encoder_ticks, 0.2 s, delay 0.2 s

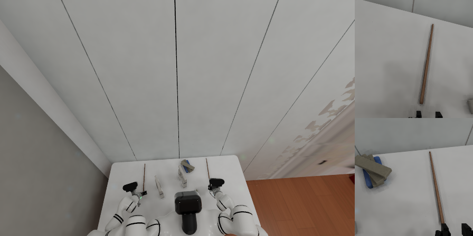R joints -13 109 -128 -122 -10 69 44, 294 -232 76, 57 -5 -82, -11 -99 -2, 27. L joints 6 -81 121 114 -26 -53 -53, 289 311 64, 40 -3 -92, 15 -98 9, 27. Camera -101 45 1355, 66 -3 -75, -8 -100 -2
1895,3285,594,664,1937,2837,2553,27,2116,1122,3421,3345,1757,1443,1451,27

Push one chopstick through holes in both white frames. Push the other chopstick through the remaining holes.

1958,3267,606,673,2010,2902,2548,26,2144,1120,3450,3332,1827,1508,1496,26
